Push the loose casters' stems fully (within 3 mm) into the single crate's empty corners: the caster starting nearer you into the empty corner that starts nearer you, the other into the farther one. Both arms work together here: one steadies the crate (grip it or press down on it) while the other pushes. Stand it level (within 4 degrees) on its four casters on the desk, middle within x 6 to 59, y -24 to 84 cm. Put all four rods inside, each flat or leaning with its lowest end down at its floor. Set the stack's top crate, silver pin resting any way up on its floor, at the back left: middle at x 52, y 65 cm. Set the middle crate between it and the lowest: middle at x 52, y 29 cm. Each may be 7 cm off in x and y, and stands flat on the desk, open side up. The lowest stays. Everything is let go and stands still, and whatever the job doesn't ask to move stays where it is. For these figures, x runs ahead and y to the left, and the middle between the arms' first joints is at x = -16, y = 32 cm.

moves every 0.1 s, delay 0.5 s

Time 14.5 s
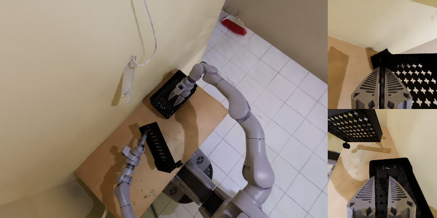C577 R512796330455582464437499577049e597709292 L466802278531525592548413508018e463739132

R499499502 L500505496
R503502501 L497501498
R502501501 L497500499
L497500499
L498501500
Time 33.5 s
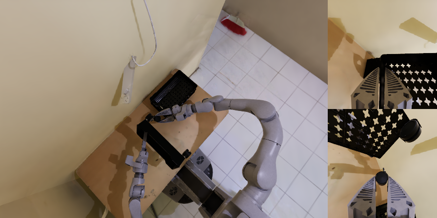C577 R486786297410540483463450578043e629706286 L469782273509526596521405524018e473743108

R497497501
R498497501
R498497502
R498497502
R499498501
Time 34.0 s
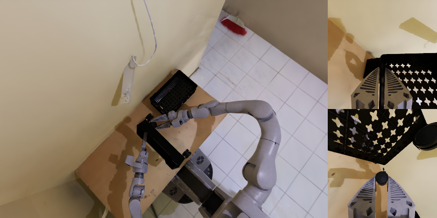C577 R481786288410540481462450578043e626706288 L469782273509526596521405524018e473743108

hold
hold
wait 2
R498497500501499500490
R496494499502498500490
R495495496
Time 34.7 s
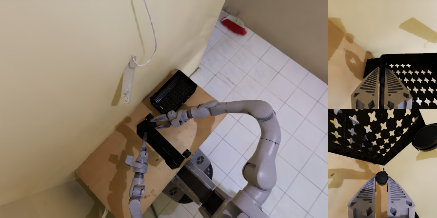C577 R480786289410539481462450578043e626706288 L469782273509526596521405524018e473743108

R495497494
R495498493
R494498494
R493499493
R493500493
R494500493
R494499491e494495503
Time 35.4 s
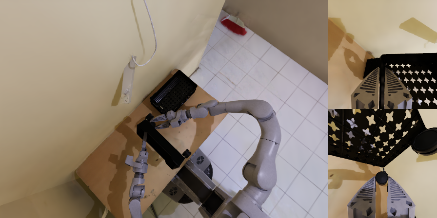C577 R478784288410540481461449577043e625705288 L469782273509526596521405524018e473743108

R493497489e493494503
R493496489
R496497492
R498498492 L502500500
R499498493 L502500500
